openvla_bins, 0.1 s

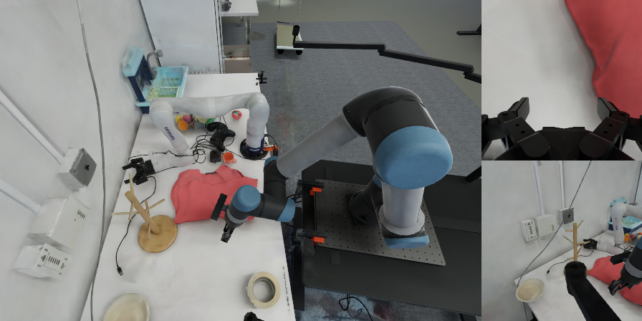R -48 260 926, -24 53 81, 31 -75 58, 84. Camera 1010, 0 -61 -80

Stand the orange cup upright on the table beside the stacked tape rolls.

125 109 146 129 129 136 254
